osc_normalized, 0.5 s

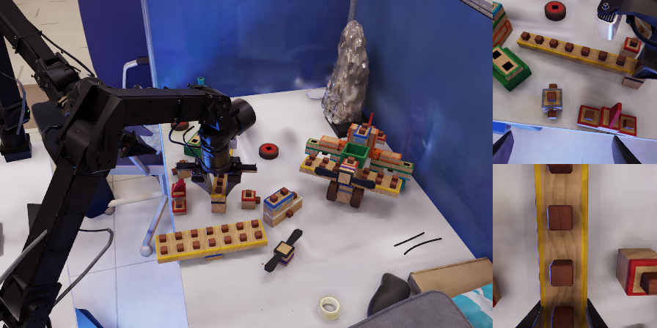R 407 -101 52, 5 10 -99, 90 -44 0, 31. L 295 35 130, 77 -12 -63, -9 -99 7, 76. Camera 161 -819 740, 31 71 -63, 92 -40 0

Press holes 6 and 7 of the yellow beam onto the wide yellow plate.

[0.004, -0.004, 0.000, -0.004, 0.012, 0.002, -0.05, 0.000, 0.000, 0.000, 0.000, 0.000, 0.000, -0.76]
